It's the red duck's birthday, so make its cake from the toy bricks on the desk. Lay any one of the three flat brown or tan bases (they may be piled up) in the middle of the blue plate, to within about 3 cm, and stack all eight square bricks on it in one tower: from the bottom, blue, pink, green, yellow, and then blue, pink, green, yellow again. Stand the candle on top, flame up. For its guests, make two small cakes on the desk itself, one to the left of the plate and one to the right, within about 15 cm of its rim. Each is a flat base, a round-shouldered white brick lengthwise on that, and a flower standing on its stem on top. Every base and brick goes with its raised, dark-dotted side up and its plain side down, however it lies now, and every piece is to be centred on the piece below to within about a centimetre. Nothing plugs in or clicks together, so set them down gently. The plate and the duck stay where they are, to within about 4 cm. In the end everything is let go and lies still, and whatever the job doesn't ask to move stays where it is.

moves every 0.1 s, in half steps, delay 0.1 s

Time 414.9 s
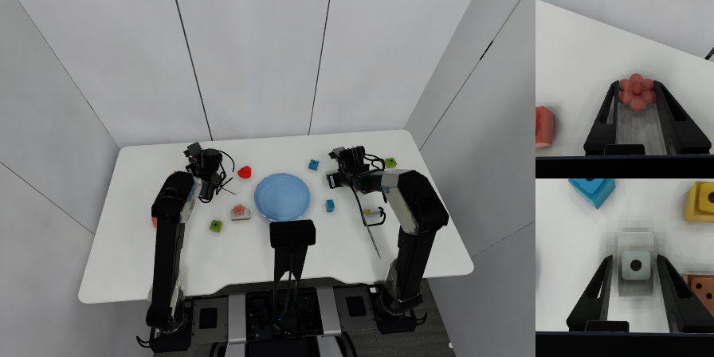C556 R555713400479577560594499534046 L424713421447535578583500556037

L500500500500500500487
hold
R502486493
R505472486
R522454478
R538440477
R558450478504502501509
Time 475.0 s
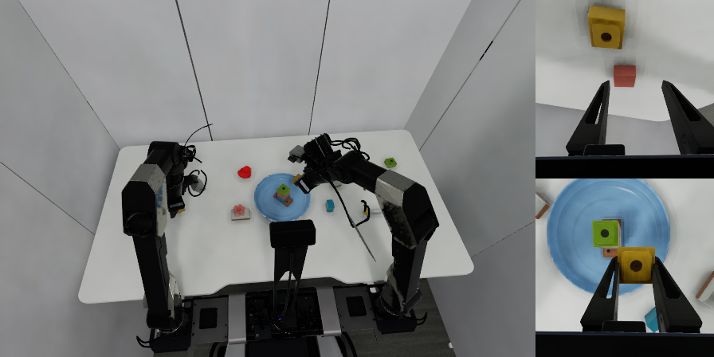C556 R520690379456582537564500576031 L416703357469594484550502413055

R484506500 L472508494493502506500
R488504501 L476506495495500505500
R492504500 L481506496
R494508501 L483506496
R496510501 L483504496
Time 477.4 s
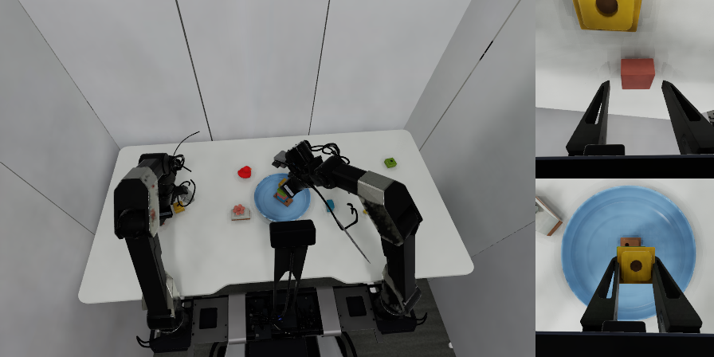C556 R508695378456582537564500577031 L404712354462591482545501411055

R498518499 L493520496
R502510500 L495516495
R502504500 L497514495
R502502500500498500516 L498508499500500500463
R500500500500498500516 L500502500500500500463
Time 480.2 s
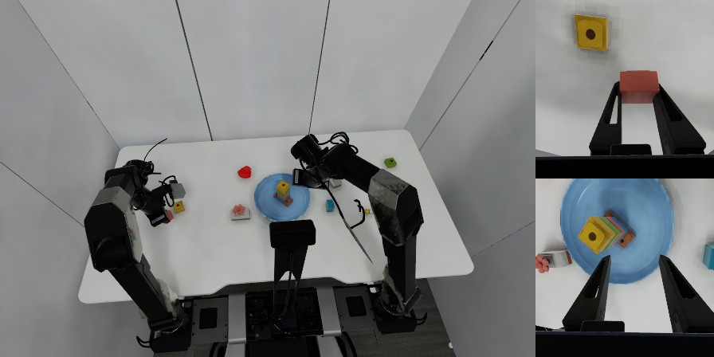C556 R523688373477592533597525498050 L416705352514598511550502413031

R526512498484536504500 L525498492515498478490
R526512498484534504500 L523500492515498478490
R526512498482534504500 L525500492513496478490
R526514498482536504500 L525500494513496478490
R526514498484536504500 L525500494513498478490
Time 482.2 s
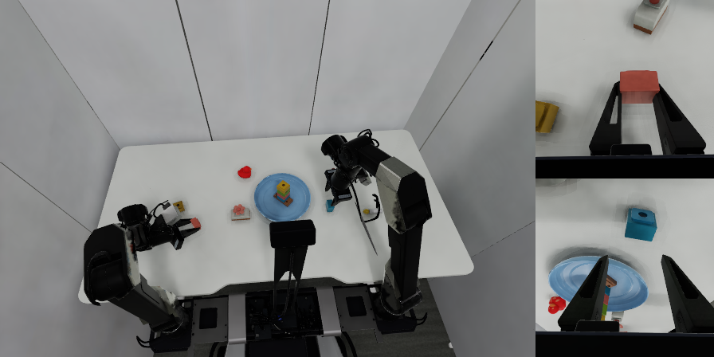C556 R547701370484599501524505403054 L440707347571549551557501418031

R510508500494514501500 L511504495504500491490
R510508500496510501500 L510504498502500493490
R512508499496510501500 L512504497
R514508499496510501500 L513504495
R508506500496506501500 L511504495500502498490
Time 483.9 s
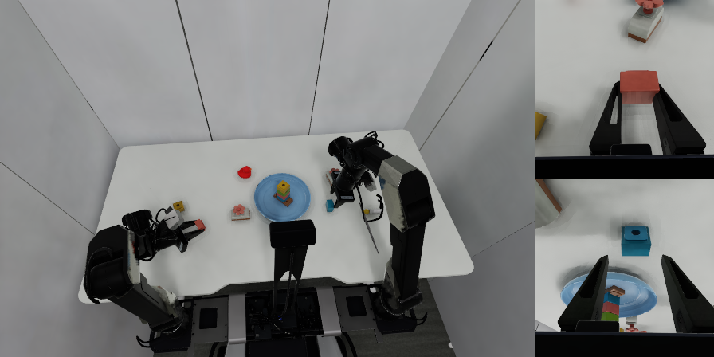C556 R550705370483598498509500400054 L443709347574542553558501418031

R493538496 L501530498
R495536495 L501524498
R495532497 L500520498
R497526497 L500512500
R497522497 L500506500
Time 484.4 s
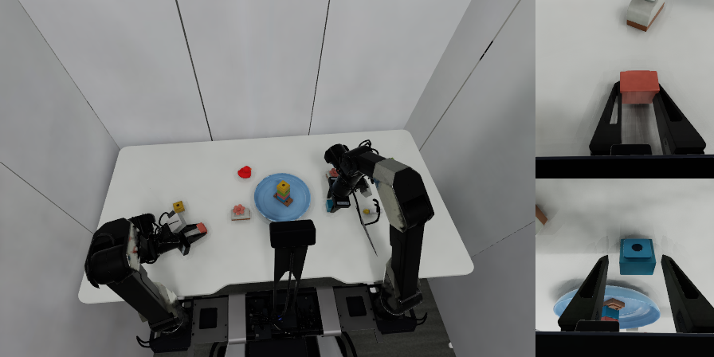C556 R548713369482598498509500400054 L444714346574542553558500418031

R497512497500500500464 L500502500500500500516
R500506498500500500464 L500502500500500500516
R500502498500500500477 L500502500500500500511
R500502498500500500488
R500502498500500500488
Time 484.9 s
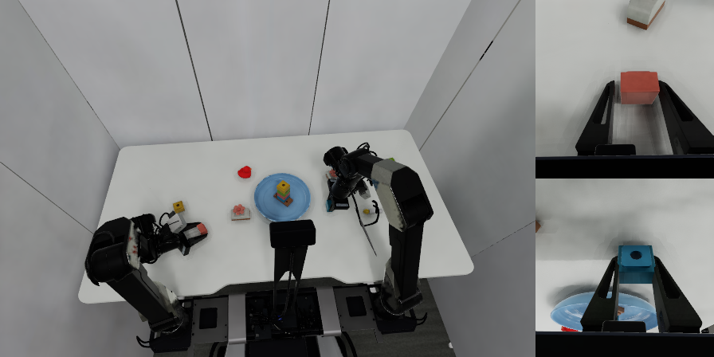C556 R548715369482598498509500400031 L444715346574542552558500418045

R500502498500498500488
hold
R500486500 L493492496
R500470500501498498490 L488486493
R499462502511490495490 L480474493
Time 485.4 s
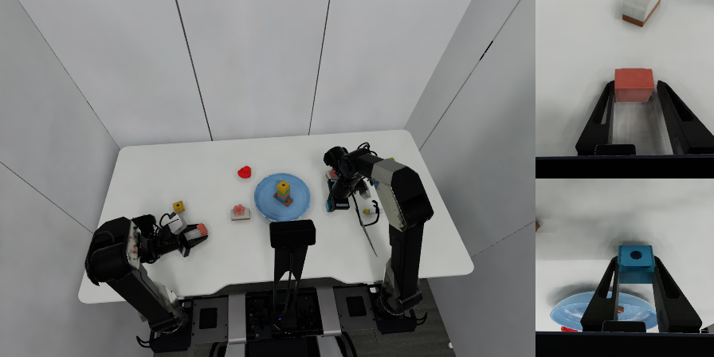C556 R548715369483598498509499400031 L444715345575543551557498418045

R495464503521480495490 L473468490
R492464502526476496490 L471462490
R492466502527474494490 L471460490500496502500
R492470502529474493490 L479464497496496511500
R490472502529472493490 L486468501492496516500
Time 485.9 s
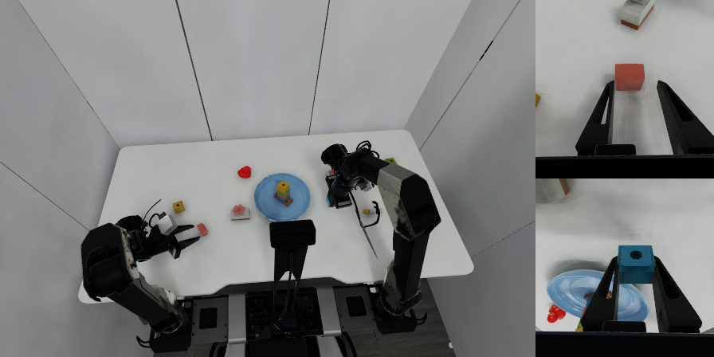C556 R548707370488598513527516405031 L439708341574545550557498418045

R490474500529472493490 L495470503493500520500
R488476503527474494490 L501474504491502521500
R488478501527474494490 L503478503491502521500
R488478503529474493490 L503480503491502521500
R490480500527472494490 L505484503491502521500
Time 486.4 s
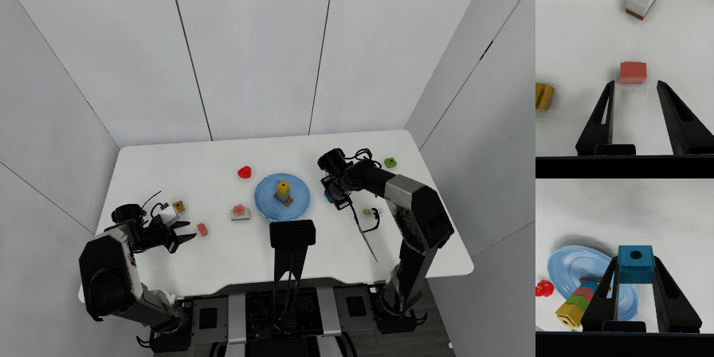C556 R546702371490594532548533419031 L437704342565560546558498419045

R488480501527472494490 L505486505489502521500
R488480501529474493490 L507488504489502521505
R488480501529474493490 L507488504489504521505
R489482498527474494490 L509490504488504519500
R488484501527474492490 L508492506488502519500
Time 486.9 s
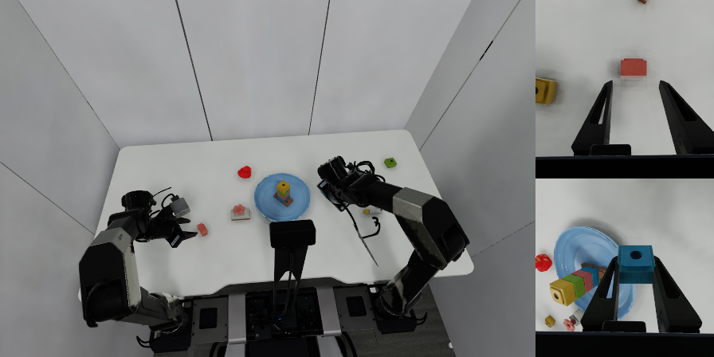C556 R543698372485583553570547446031 L438703342551578536559499419049

R488484501527474492490 L507494504488502519500
R488484501527474494490 L509496504488502519500
R488484501527474494490 L510498506486502520500
R488484501527476494490 L510500506486504520500
R488484501527476494490 L510500506486504520505
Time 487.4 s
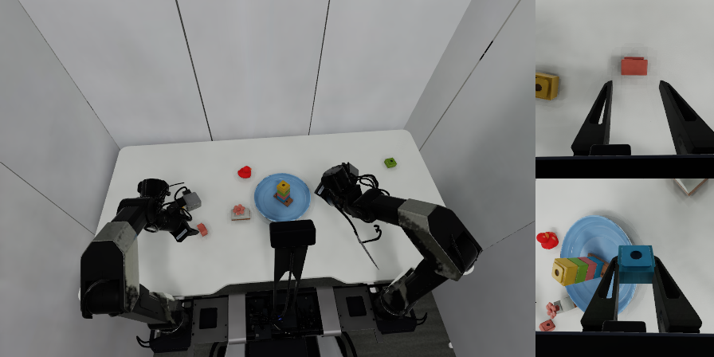C556 R539695373477570567583550476031 L439702343535590526559500419050

R488486501527474494490 L509500504484502520505
R488486501527474494490 L510502506484502520500
R488488501527474494490 L510504506484502520500
R488488501527474494490 L510504506484502520500
R490488500527476494490 L510504506486504520500
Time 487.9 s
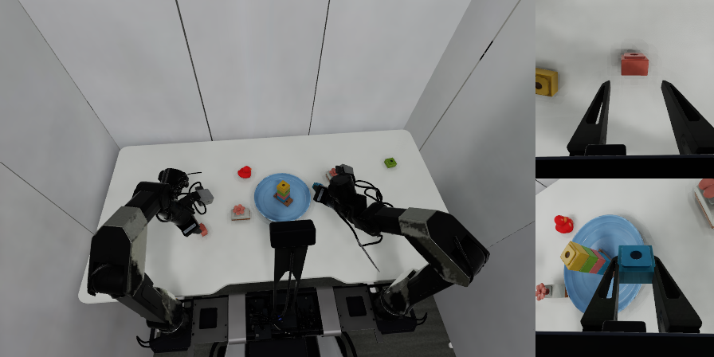C556 R536692374464555575588546509031 L441703344518598513559500419054

R490488502527476494490 L510504506486504520500
R490488502527476492490 L510504506484502520500
R491490504527476492490 L510506506484502518500
R489490505527476494490 L510506506484502518500
R489494505525476492490 L507506504487502515500
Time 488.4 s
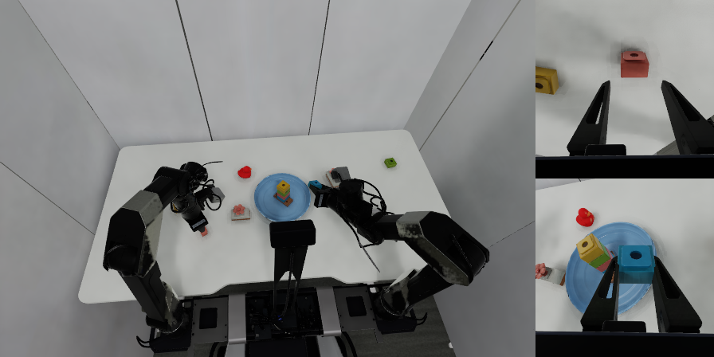C556 R532688374449538577585534540031 L442703345500600501558500418054

R489496505524476490490 L508506506491502513500
R489494507527476492490 L505504503495500505500
R489496507527476492490 L504502501
R489498507525476492490
R487498507525476492490
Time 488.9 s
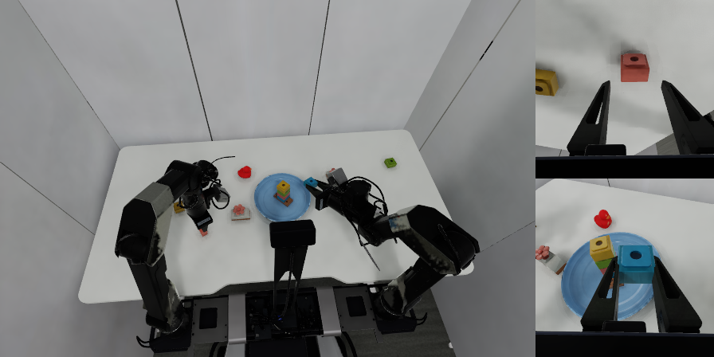C556 R528686375433525570574515565031 L443705346493600495557500418054

R487498507521482493490
R487498507515486494490
R489496505512490497490
R491502506506496499490
R491506506
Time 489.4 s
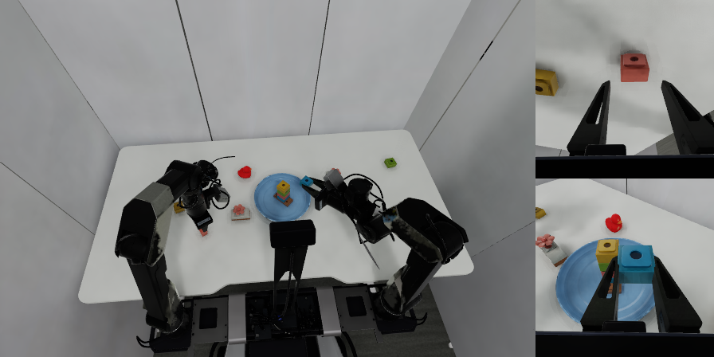C556 R525686375425518564565501576031 L443705346493600495557500418054

R489510505
R491506504
R494502501
hold
R499496502
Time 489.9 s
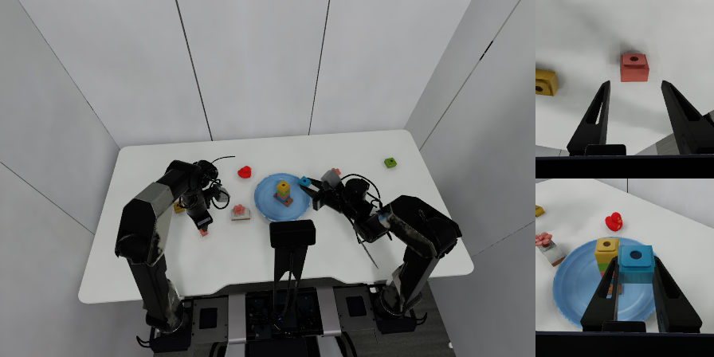C556 R524687376425519563564501576031 L443705346493600495557500418054

R499496502
R499496502
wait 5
R486502501 L498508499
R470502503 L498514499500498502500
R453506503 L498522499
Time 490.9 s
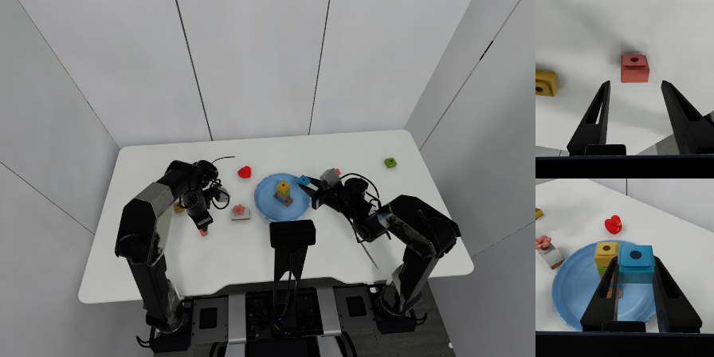C556 R522687377425518564565500576032 L443705346494600495558500418054

R448508504500496500490 L498526499
R445512503 L497528497
R448512504 L497526497
R457514502498496499490 L498524499
R467520502 L498524499
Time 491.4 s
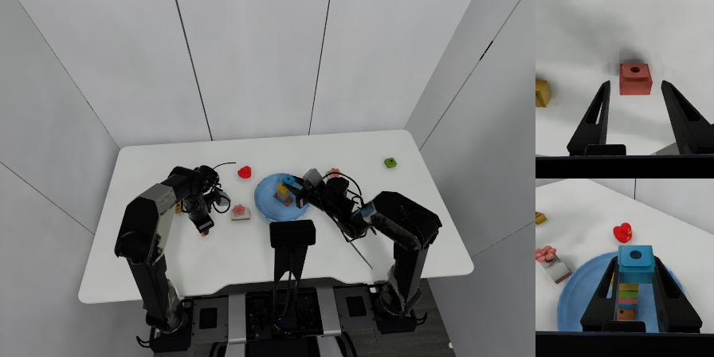C556 R511688378424517563564499577032 L443710346493600496558500419054

R484522502 L498520499
R494522499 L496518499
R500512500 L496516499
R500508498 L498514499
R500504498498500500516 L498510500498500500464
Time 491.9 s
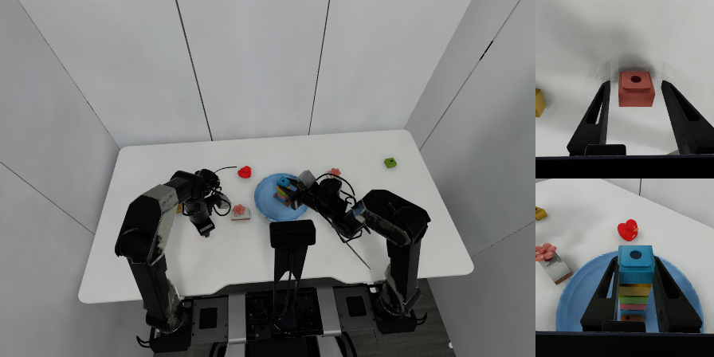C556 R507691379424518562563499578032 L443714345494600496558500419054

R500502500498500500516 L498506500498500500464
R502502500498500500511 L498504500500500500477
L498502500500500500488
L498502500500500500488
L498502500500500500488
hold
R508494492 L498486500
R517486486 L499470502
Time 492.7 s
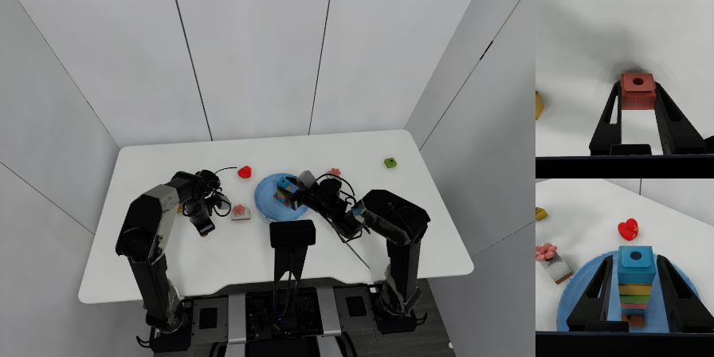C556 R507692378424518562563500578046 L443715345493600495558500419031

R526470479 L508458506510498489490
R534460478500502500500 L515454511520496481490
R552462492495510497500 L522450515527496475490
R565466507490516494500 L529450520528496473490
R547476509493512496500 L519468510519496483490
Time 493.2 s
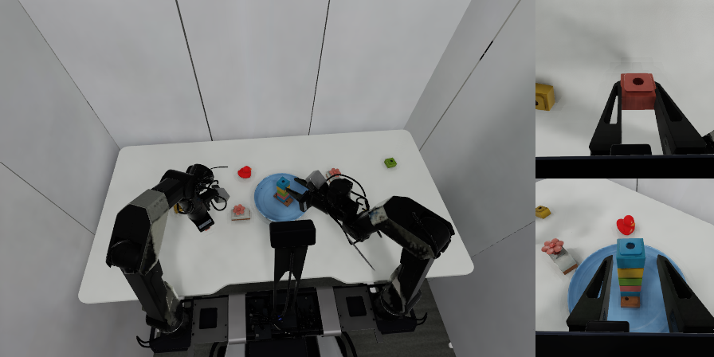C556 R515687374426524563565501576046 L447706348507600506560501420031

R547482516495510497500 L517474510515496486490
R560494521490512494500 L528474514518496481490
R561496522492514494500 L526476514517496484490
R561492524495512495500 L528474512519498483490
R568500525492512494500 L535474516520498479490
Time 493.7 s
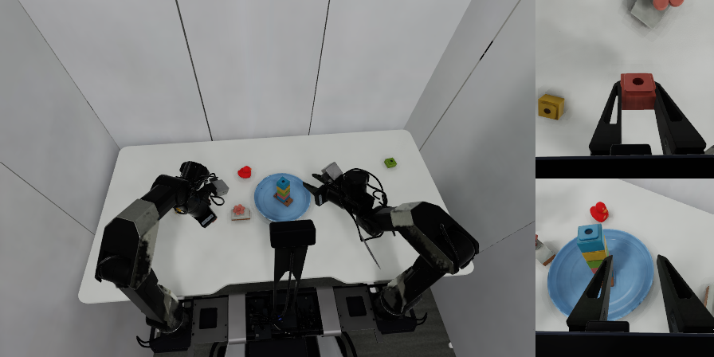C556 R529686378434533568573504568046 L452700352521595521564504423031

R563500524495512495500 L532476513516498482490
R561500524495512497505 L534476512519498483490
R566506527493512496505 L539476515520498481490
R561504524493510496500 L536478512516500482490
R562504526495510495500 L536480514516500482490
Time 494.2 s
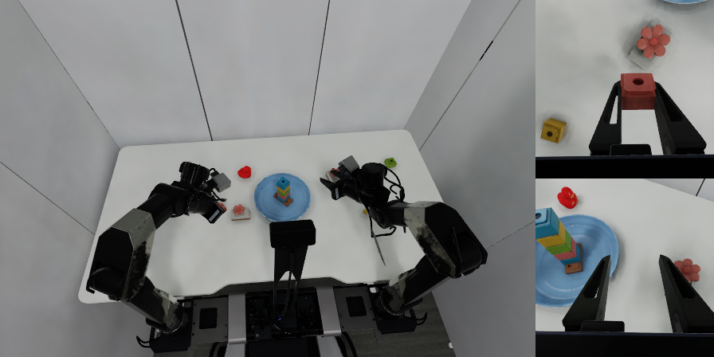C556 R544688384442541571579506561050 L460695357535586537567505426031

R569506529494512493500 L541478517520498481490
R561508524492512494500 L538480512517498484490
R559510525493512496500 L538480512516500482490
R564514528493510496500 L543480516520500479490
R560514527493510496500 L538484514517500484490
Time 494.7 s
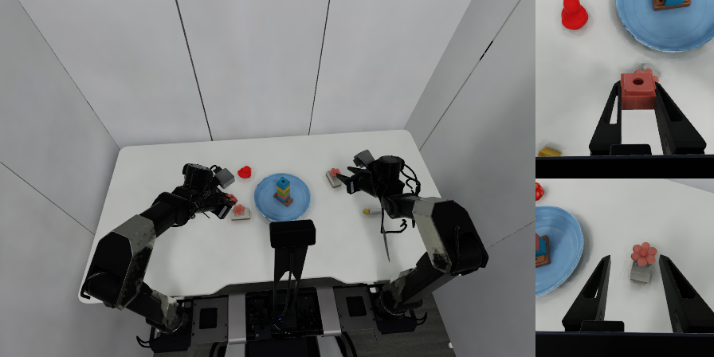C556 R559690389450547573584505554050 L469690362547573550570505428031

R562514528492512494500 L540484511517500484490
R567516529492510494500 L545482516520498479490
R560514527493510496500 L540486513516498482490
R560516527491512496505 L541488515515500484490
R564516528490510494505 L546486520518498481490
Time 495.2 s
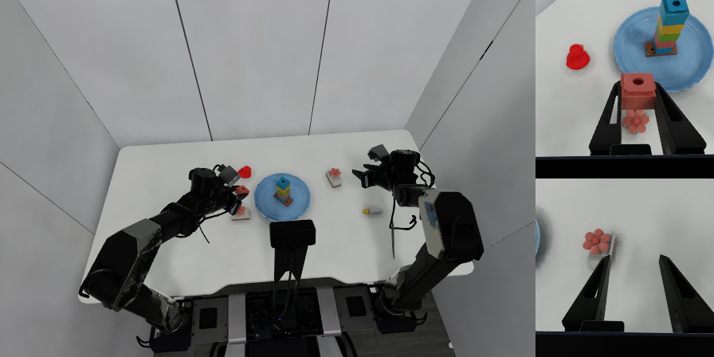C556 R573694396459555573589505546051 L478685367556555562572505431031

R557516525493508496500 L543492516515498484490
R560516527493510496500 L544496514513500485490
R564518528492510494500 L550492519516500480490
R560516527493510496500 L545496516515500484490
R559518525493510496500 L547500517513498485490
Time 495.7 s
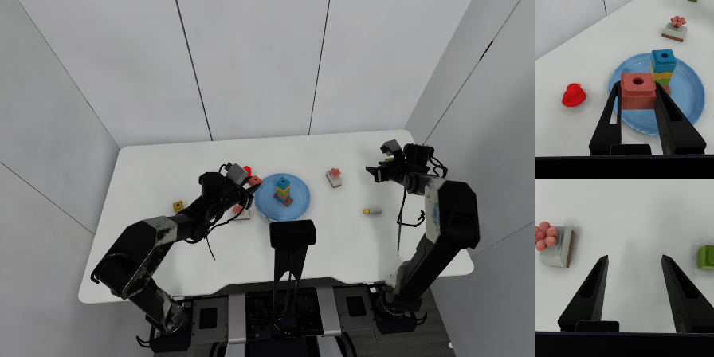C556 R588698402467561572592503539055 L488681372562534571574503433031

R564520528492510494500 L555494522516498480490
R557516525493510496500 L550498519515500484490
R557518525493510496500 L552506520511500487490
R557516523493508496500 L553502524513500485490
R548514519493508496500 L547504517509500487490
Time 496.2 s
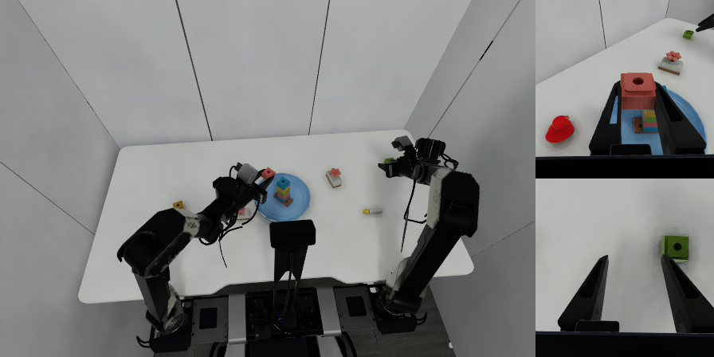C556 R601702407475567570595502532055 L499678378564514576577501436031

R537510516495506497500 L541510517503500495490
R526508512497504497500 L538506514
R523508511 L534502512
R518506508498502499500 L529502510
R518504506 L524504507
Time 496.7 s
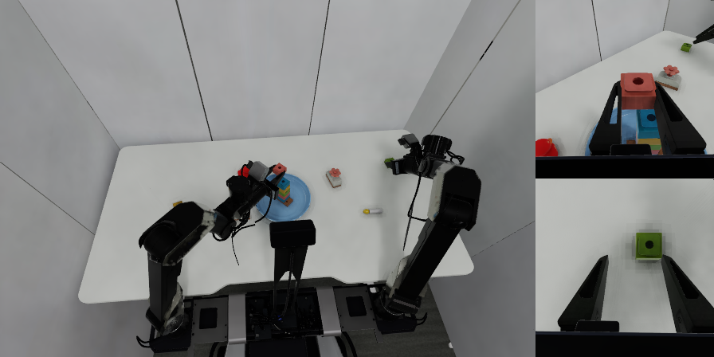C556 R609705411480570568596501528055 L507679382564509577577500436031

R512502505 L517502502
R512504505 L513506501
R512504505 L512510499
R514506505 L512514499
R514504505500502498500 L512514499
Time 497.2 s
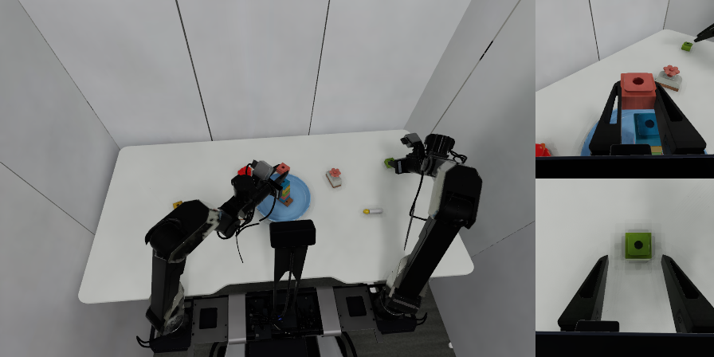C556 R612706412480570568596501527055 L509681384564509577577500436031

R509504504 L508510500
R505500503 L508504498
L505498497
L505498497
L505498497
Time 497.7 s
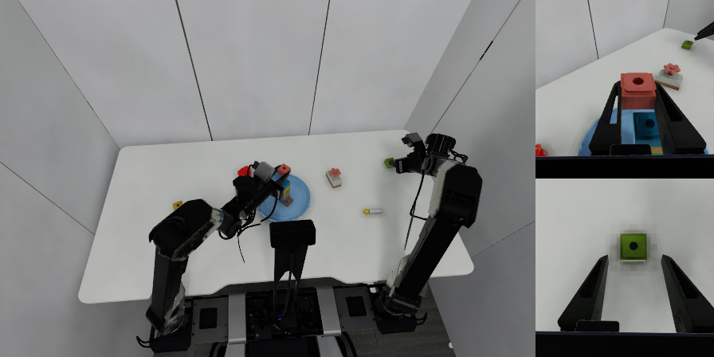C556 R613706413481570568596500527055 L510682384564510576577500436031

L505498497
L503498497
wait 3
R497512505 L499504486
R494522510 L495508472501498498490
R492532516 L496520468
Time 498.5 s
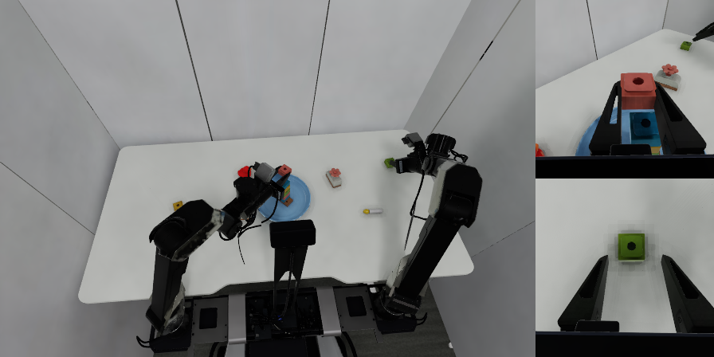C556 R613707413482570569597500526055 L510682383564509577577500436031

R490536519 L498526474
R490534519 L499526486
R490530517 L499526494
R491522514 L498518499
R492516510 L498510500
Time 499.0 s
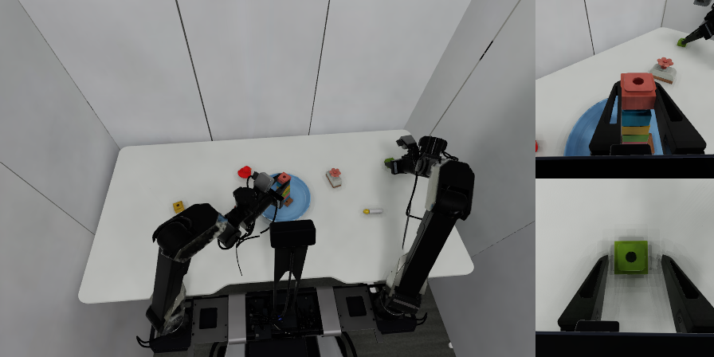C556 R612714417482571568597500526055 L510686378564507577577500436031

R495508505500498502464 L500504500500500500516
R495502503500498502464 L498502500500498500516
R497500503500500500477 L498504500498500500511
R497500503500500500488 L500504498
R496498501500500502488
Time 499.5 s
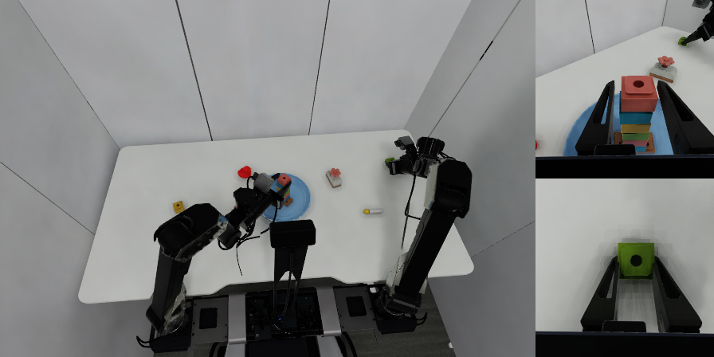C556 R612716418481571568596500526031 L510687378563508577577499437045

R496498501500500502488
hold
R498482500500498500490 L489492488
R498466499 L480482476
R475454491502490500490 L472466468500496500500
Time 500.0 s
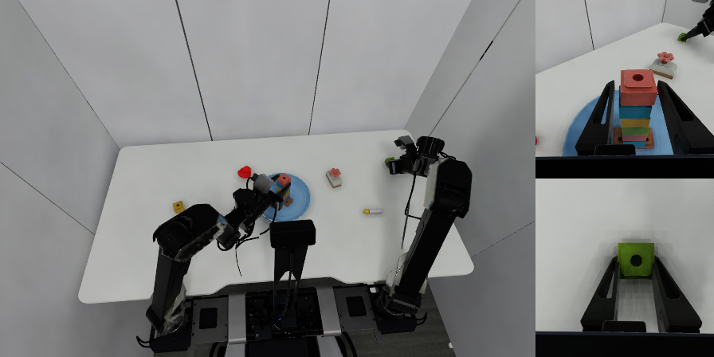C556 R611716418481572567596501526031 L510688378563509577577500436045

R453446483504480499490 L467456465498492499500
R462462486502486500490 L481464474
R461470485502490500490 L477472483496492499500
R449470477502486500490 L464484488490484500500
R438466472500484500490 L459484485488482501500
